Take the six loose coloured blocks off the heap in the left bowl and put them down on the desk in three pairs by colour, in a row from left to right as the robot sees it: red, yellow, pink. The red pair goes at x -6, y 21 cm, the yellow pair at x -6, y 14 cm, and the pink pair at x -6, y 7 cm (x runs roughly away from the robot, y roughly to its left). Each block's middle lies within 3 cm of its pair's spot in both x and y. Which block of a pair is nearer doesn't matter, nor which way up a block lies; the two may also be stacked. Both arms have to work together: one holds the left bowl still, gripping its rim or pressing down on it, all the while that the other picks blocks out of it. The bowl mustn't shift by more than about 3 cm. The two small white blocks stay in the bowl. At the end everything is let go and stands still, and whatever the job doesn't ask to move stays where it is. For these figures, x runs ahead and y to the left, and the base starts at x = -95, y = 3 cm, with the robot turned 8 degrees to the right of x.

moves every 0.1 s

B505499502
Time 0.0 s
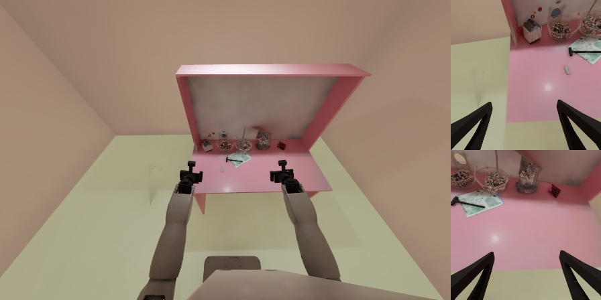C548 R588677364509561579599484501089e581648212 L447678362493561579599513498089e452648211 E500549

B510498499
B514497498
B518497498
B519496498
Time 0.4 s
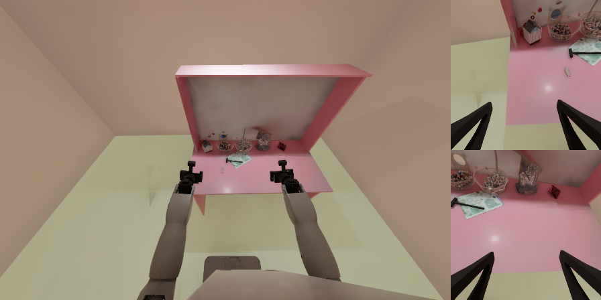C549 R584680362509561579599484501089e576650211 L442680361494561579599513498089e447651210 E500549

B519496497
B519496497
B519496497
B519496497
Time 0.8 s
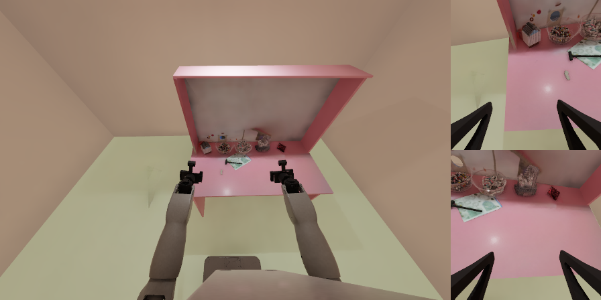C549 R590678361510561579599484500089e582649210 L449679361494561579599513497089e453649209 E500549

B520496497
B520495497
B520495497
B519495497
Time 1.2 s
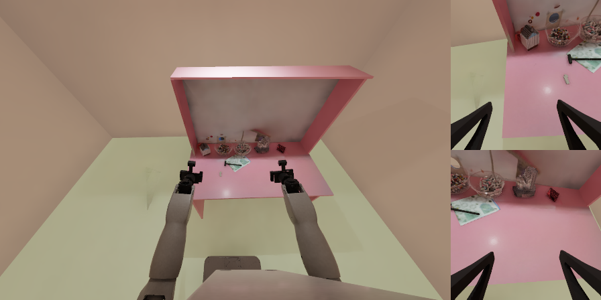C549 R587680361509561579599484501089e579651210 L446681361494561579599513497089e451651209 E500549

B519496496
B519496496
B519496497
B520496497
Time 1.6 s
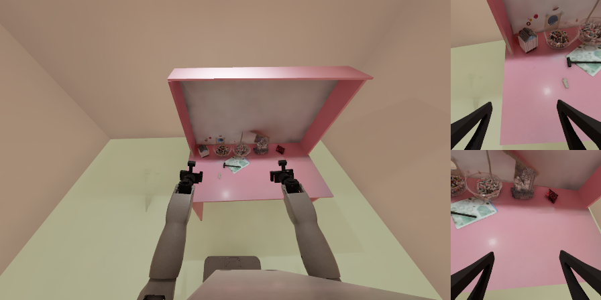C549 R587684362510561579599484500089e579655210 L446685361494561579599513497089e450655210 E500549

B520495497
B520495496
B519495496
B519496497
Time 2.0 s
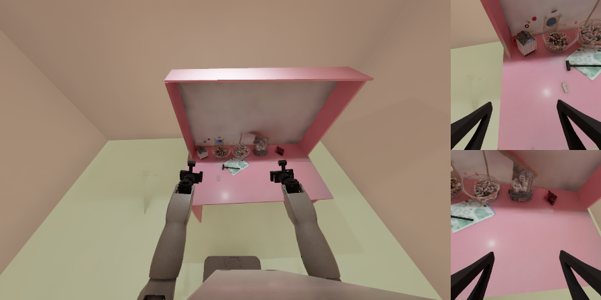C549 R590682363509561579599484500089e582653211 L448683362494561579599513497089e453653211 E500549

B519496497
B519496497
B519496497
B520496497
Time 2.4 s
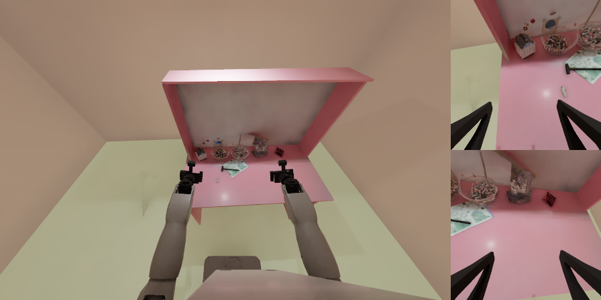C549 R587683363510561579599484500089e579654211 L446684363494561579599513497089e450654211 E500549

B520495496
B520495496
B520495496
B519496497
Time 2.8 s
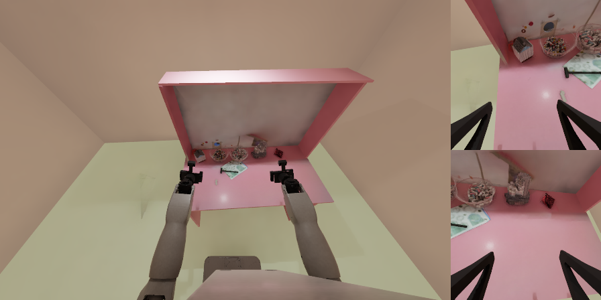C549 R589683363509561579599484501089e581654212 L447683362493561579599513498089e453654210 E500549

B519496497
B519496497
B519496497
B519495497
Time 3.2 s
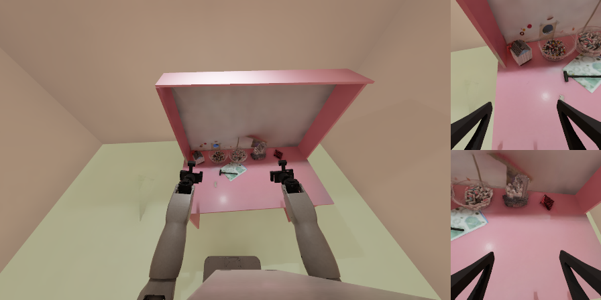C549 R586686363509561579599484501089e578657211 L444687362494561579599513498089e449657210 E500549

B519495497
B520495497
B520496496
B520496496
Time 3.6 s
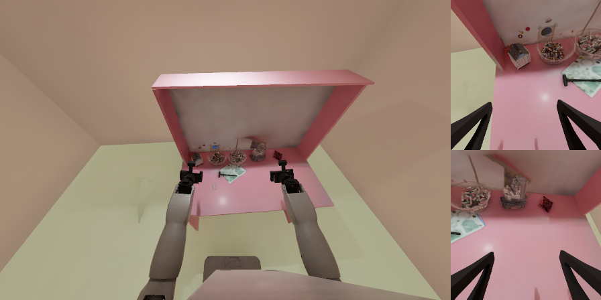C549 R590682364510561579599484500089e580653212 L448682364495561579599513497089e451653213 E500549

B520496496
B519496497
B519496497
B519496497
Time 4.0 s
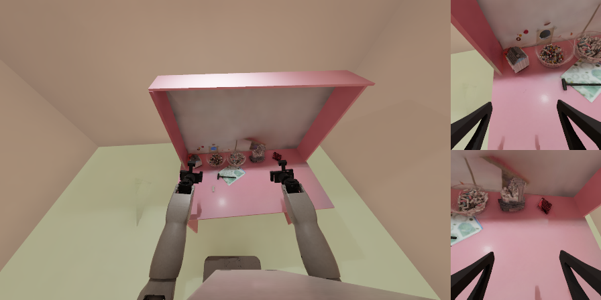C549 R590682361509561579599484501089e583653209 L449683359493561579599513498089e455653208 E500549

B519495497
B520495497
B520495496
B520496497
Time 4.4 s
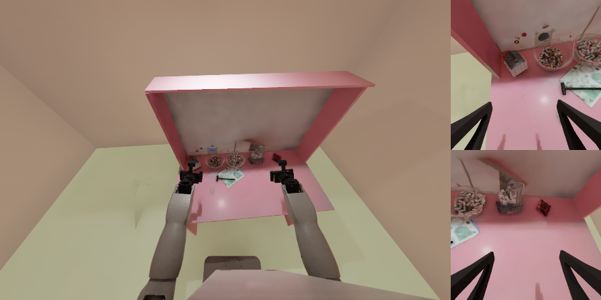C549 R591685363509561579599484501089e584656211 L449685361493561579599513498089e455656210 E500549

B519496497
B519496497
B519496496
B519496496
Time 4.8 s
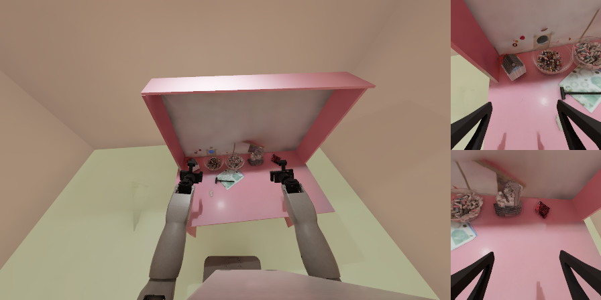C549 R589682365510561579599484500089e581653213 L448683364494561579599513497089e452653212 E500549

B520496496
B520495497
B520495497
B520495497
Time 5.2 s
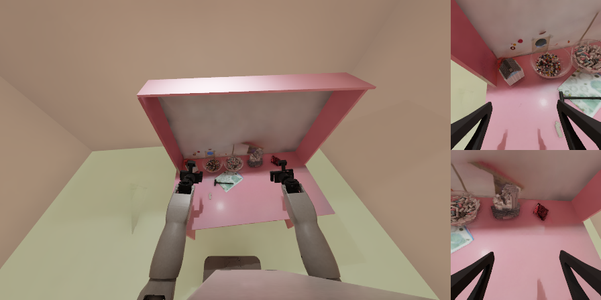C549 R586683362510561579599484500089e576654210 L444684363495561579599513496089e448654211 E500549

B519496497
B519496497
B519496496
B519496496
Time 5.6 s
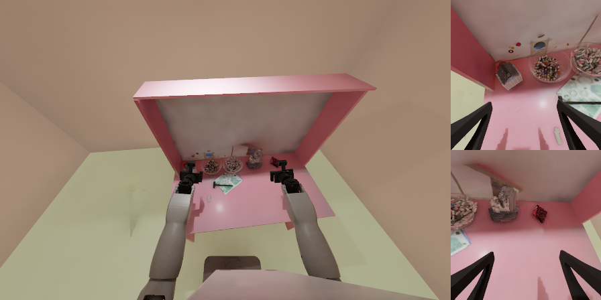C549 R585681365510561579599484499089e575652213 L443682366495561579599513496089e446652214 E500549

B520496497
B520496497
B520495497
B519495497
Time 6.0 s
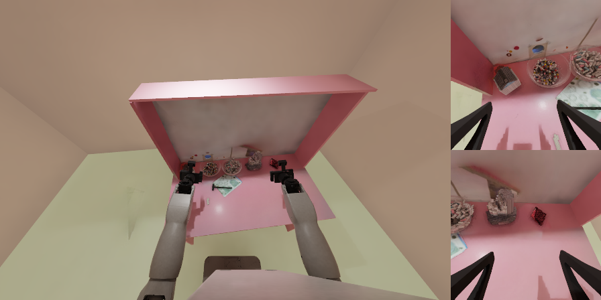C549 R586685361510561579599484500089e578656209 L445686360494561579599513497089e449656209 E500549

B519495496
B519496496
B519496497
B520496497
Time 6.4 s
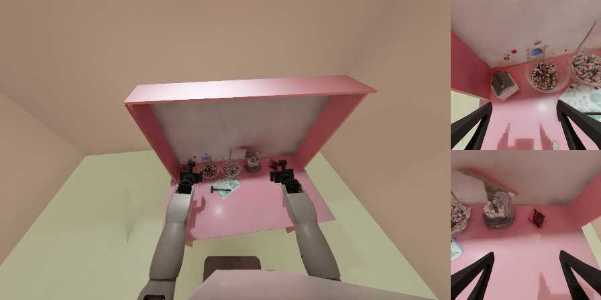C549 R590685362509561579599484501089e583656210 L448686361493561579599513498089e454656209 E500549

B520496497
B520496497
B520496496
B519495496
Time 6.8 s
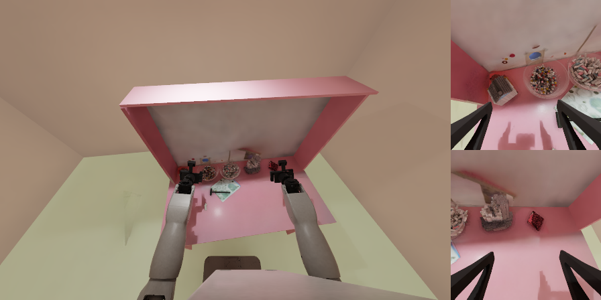C549 R587683364510561579599484500089e579654212 L445684363494561579599513497089e450654212 E500549

B519495497
B519495497
B519496497
B520496497
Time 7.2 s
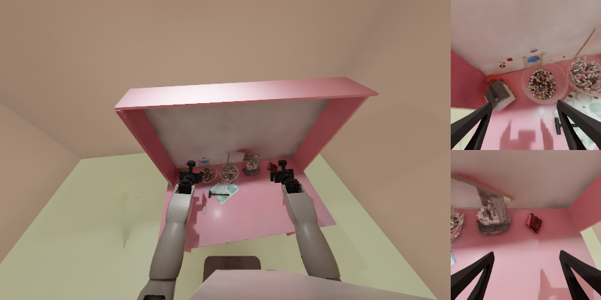C549 R587684362510561579599484500089e578655210 L445685362494561579599513497089e449655211 E500549

B520496496
B520496496
B520496497
B519496497
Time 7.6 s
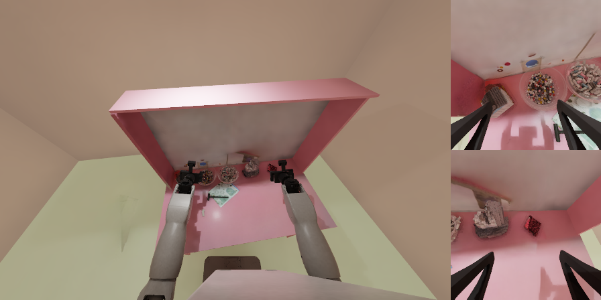C549 R590684363509561579599484500089e582655211 L448685362494561579599513497089e453655211 E500549

B519496497
B519495496
B519495497
B520495497
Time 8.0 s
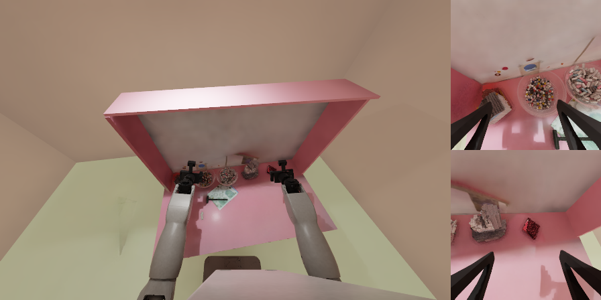C548 R591682363510561579599484500089e582653212 L449683363494561579599513497089e454653212 E500549

B520496497
B520496496
B520496497
B519496497
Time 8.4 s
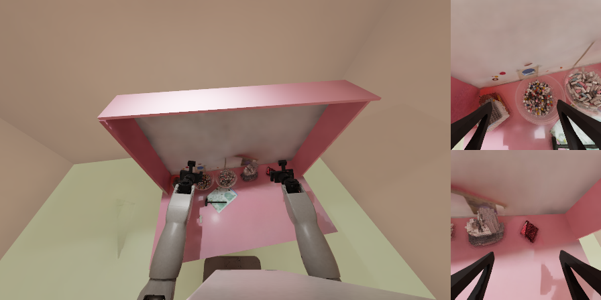C549 R586681362510561579599484500089e578652210 L445682361494561579599513497089e449652210 E500549

B519496496
B519496496
B520496497
B520496497
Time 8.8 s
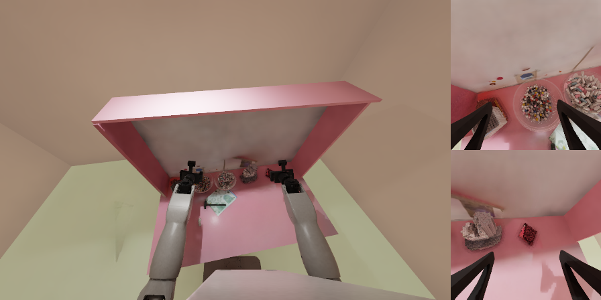C549 R590683363510561579599484500089e582654211 L448684362494561579599513497089e453654211 E500549

B520495497
B520495497
B519495496
B519496496
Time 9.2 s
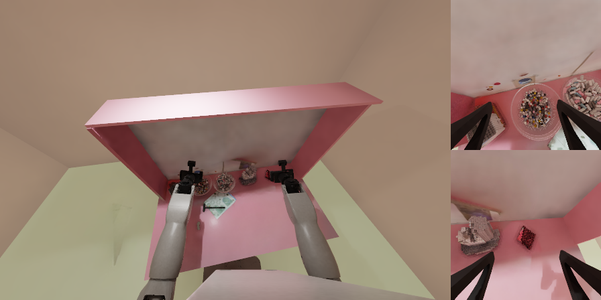C549 R589683364510561579599484500089e579654212 L447684364494561579599513497089e451654213 E500549

B514497498
B510498499
B506498499
hold
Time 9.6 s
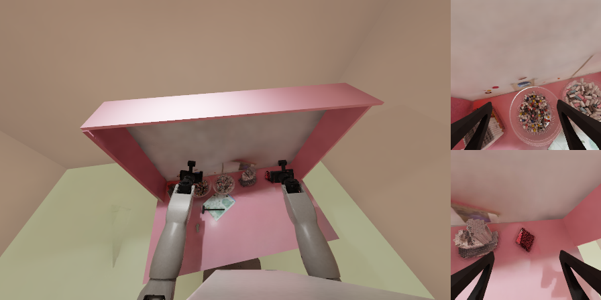C549 R589682362510561579599484500089e580653210 L448683362494561579599513497089e451653211 E500549

hold
hold
hold
R486504498500495500460 L499505500497503501460
R471509495501490499460 L499510499495506502460
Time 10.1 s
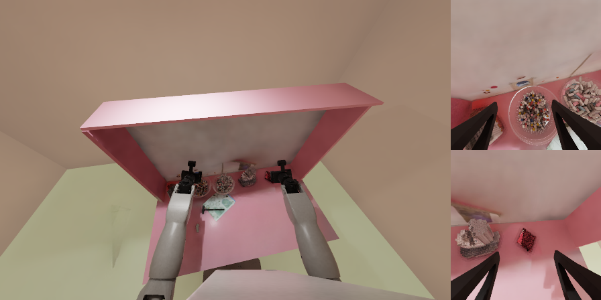C549 R586682362507560580599484504064e581653210 L448684362497563578599513494064e450653211 E500549

R463512493501487499460 L496511500494508503460
R468513491500488498477 L492511500494507504464
R470513492501489498493 L492510500494507504480
R470511494501489498500 L494510501494507504494
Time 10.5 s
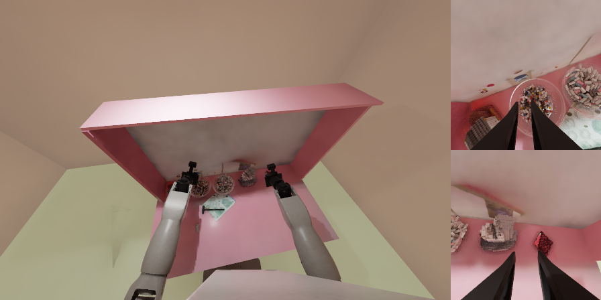C549 R571687360494559581596482520030e584652207 L447689361502570572597516482017e441651214 E500549

R468513493500488499500 L496510501494508504500
R467512493501488499500 L494511501494508503500
R470511494501489498500 L492510500494507503500
R469511494501488498500 L491510500493507504500
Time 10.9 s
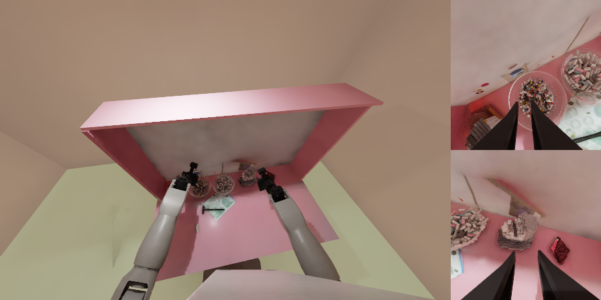C549 R556692356481558579591481536030e587652207 L447693361507576565594517470017e432649218 E500549

R468511495501488499500 L494510501493507504500
R469509497502489499500 L494509502494507504500
R469508497502489499500 L493509502495507504500
R467509496501488498500 L493510501494507504500
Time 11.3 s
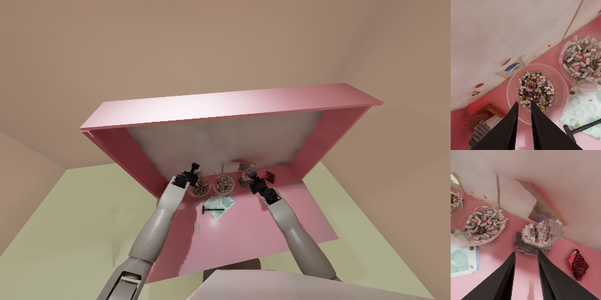C549 R542696353468557575584479551030e589652209 L447698360510582556589517458017e424646223 E500549

R468510496501488498500 L492511500494507504500
R469509497501488499500 L492509501494507503500
R469509497501488499500 L492509502494507503500
R469509497502488498500 L491509503494507504500
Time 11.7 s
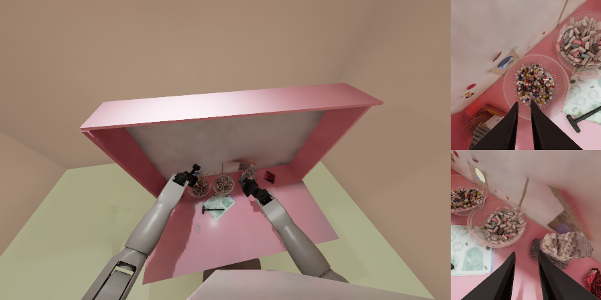C549 R528700351456557569573477565030e590651213 L446703360513587547584516447017e418643228 E500549

R468508497502489498500 L492508503494507504500
R468509496501489499500 L493508502494507503500
R467509497501488499500 L492508502495507503500
R467509498502488499500 L491509502495507504500
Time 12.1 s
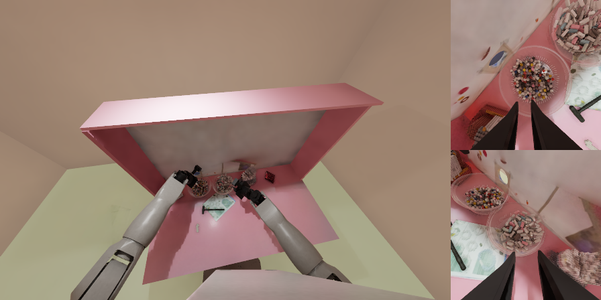C549 R514705348446557562560475576030e589651218 L445708359514592538577514437017e413639235 E500549

R467507498502488499500 L492509502494507504500
R466507497502489499500 L493508503494507503500
R465508497501489499500 L493507505495507503500
R465508497501488499500 L492507504495507503500
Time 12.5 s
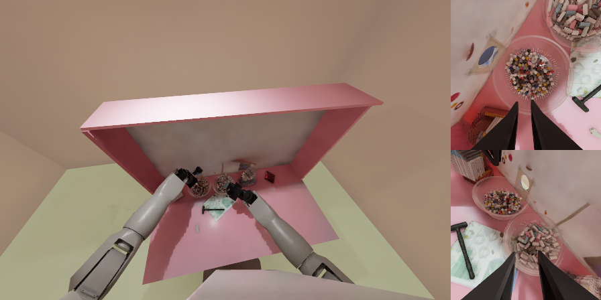C549 R500709345438558553546473584030e586651224 L444713358514595527569510428017e410635241 E500549

R465507498502488499500 L493508503494507503500
R466507499502488499500 L493508503494507504500
R465508498501488499500 L493508504495507504500
R465508498501488500500 L494507504495507503500e504495516
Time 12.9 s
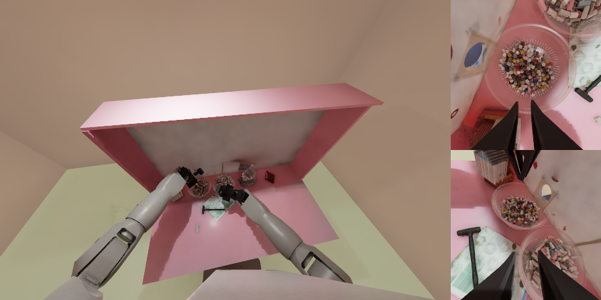C549 R487714343430558542531471591030e581650232 L443717358512598517560506420017e409632248 E500549

R464507498502489500500 L493508503494507503500
R465507498502489499500 L495510502494507503500
R464507496501488499500 L501509503494507502500
R463507497501488499500 L501508504495507502500
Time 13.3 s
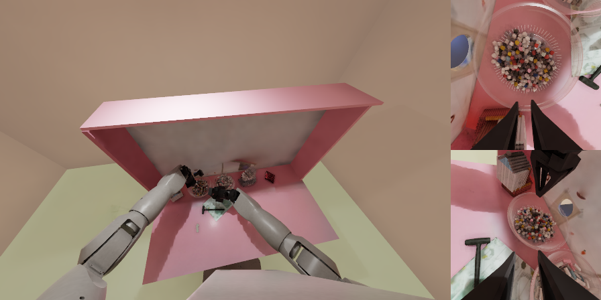C549 R473718340425558531515470594030e573649240 L441722357509599507552501414017e411630254 E500549

R464506499502488499500 L501503505497504501500
R463506498502488499500 L501500504
R466506498501493500500 L501499502
R471505499
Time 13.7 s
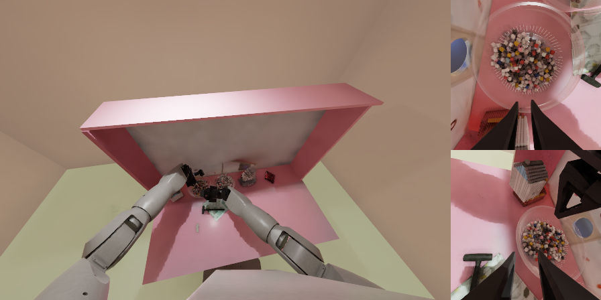C549 R460721339422559522503468595030e564647247 L441722358509599505549500413017e412629257 E500549

R476504498
R486503498
R488503498
R489502501
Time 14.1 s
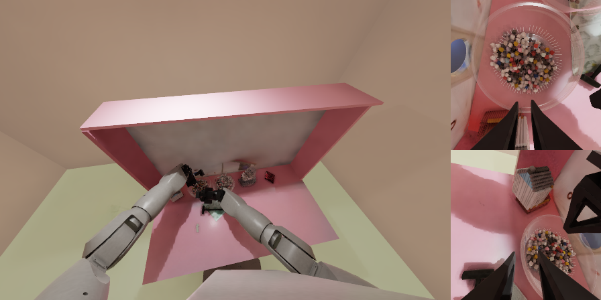C549 R453723337422559521502469595030e558646248 L441722358509599505549500413017e412629257 E500549

R490502501
R490500500
R490499500e497497507 Le503504497
R491501500e498497508 Le503504496
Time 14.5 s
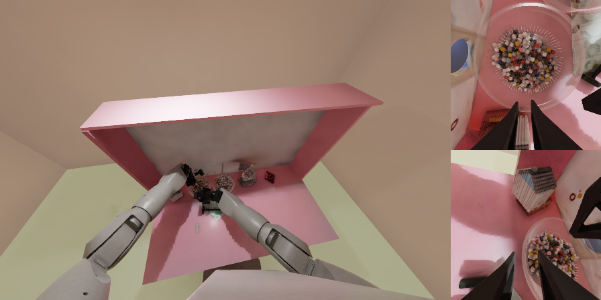C549 R449724336422559521502468595030e555645249 L441721359509599505550500413017e412630257 E500549

R494501502 L502501499
R495500504 L501502497
R495500501
R497499501
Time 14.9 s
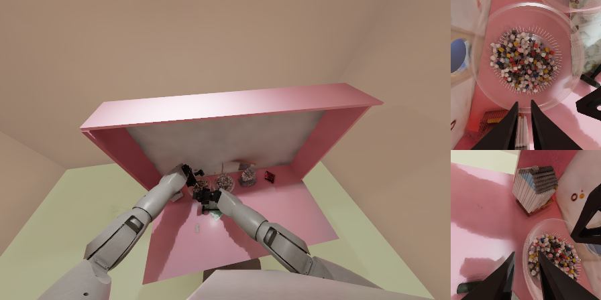C549 R448725336422559521502468595030e554644251 L441722358509599505549500413017e413630257 E500549

R498498501
hold
R499499501
R499499501
R499499501
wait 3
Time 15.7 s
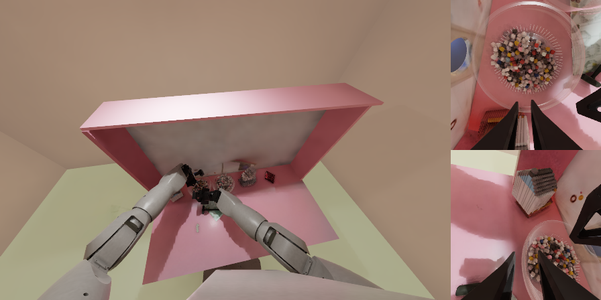C549 R448725337422559522502468595030e553644251 L441722358509600505550500413017e413630257 E500549

hold
R498513501 L503510500
R496525502 L505519500
R496519500 L506516500
R496511501 L507515499
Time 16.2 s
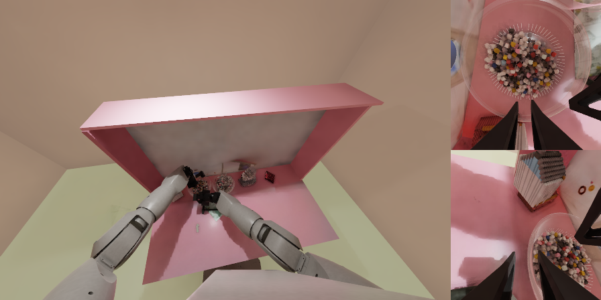C549 R447732337422559522502468595030e548642254 L442728358509599504550499413017e417632257 E500549

R496508504 L505516501
R500510505 L504515501
R500506502 L503512501
R500504501 L502509503
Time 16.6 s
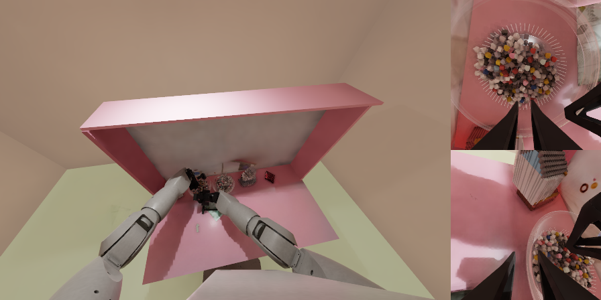C549 R447735338422559522502468595030e544640256 L444733357510599504550499413017e421633258 E500549

R499503501 L503508503
R500503501e501497507 L502507502
R499502501e502497507 L502507502
R502501503 L501505502
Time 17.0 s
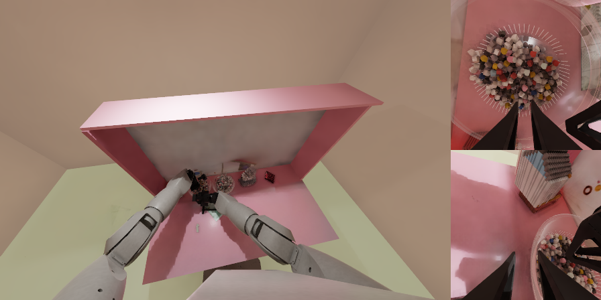C549 R445735338421558521502468595030e543638258 L445737357510599504550499413017e423634259 E500549

R503500504500501500495 L500502503
R502501501500500500495 L500500503
R502502499500500499492 L499499503
R502502499500500499492 L499499503
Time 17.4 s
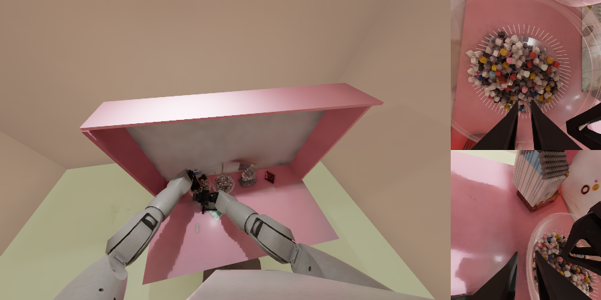C549 R446736338422558521502468595021e543638258 L445737357510599504550499413017e424634259 E500549

R502501500500500500492 L499499502
R501501500500500500492 L499499502
R500501499500500500493
R499500499500500500495
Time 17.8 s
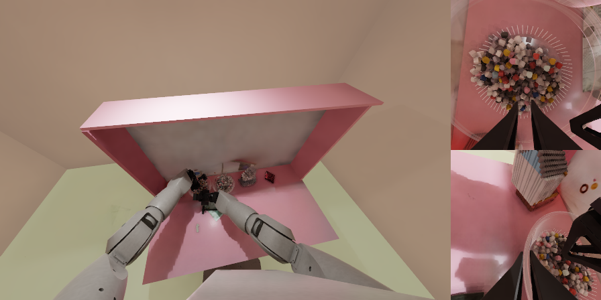C549 R446735339422558522502467594008e543638258 L445737358509599505550499413017e424634260 E500549

R500500499500500500495
R500500500500500500495
R501501500500500500495
R501501499500500500495
R500500500500500500506
R501504500
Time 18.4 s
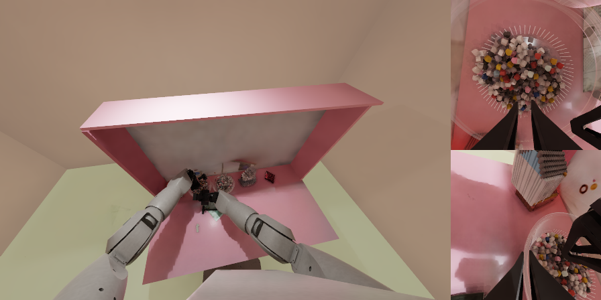C549 R446735339422558522502467594007e543638259 L445737358509599505550499413017e424634260 E500549

R500507500
R501506500
R502505500
R502504498
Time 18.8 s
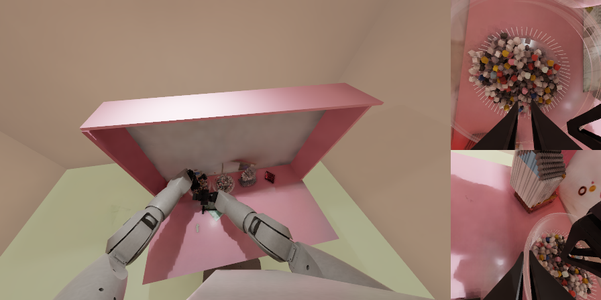C549 R445735340421557522503467594007e540637259 L445737358509599505550499413017e424634260 E500549

R503504498
R503504498
R503504498
R502504498
R502504498
R502503499
R502503499 L501504500
R502503499 L502507501
R502503499 L504508501
R502503499 L506507501
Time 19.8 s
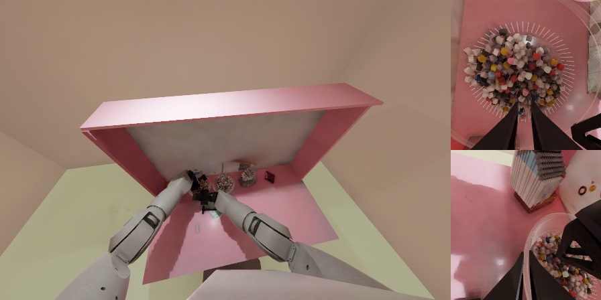C549 R445735340421557522503467594007e540637259 L445739358509600504550499413017e426634261 E500549

R502503498 L506506502
R502503498 L504507502
R502503499 L504504502
R503503499 L503501501
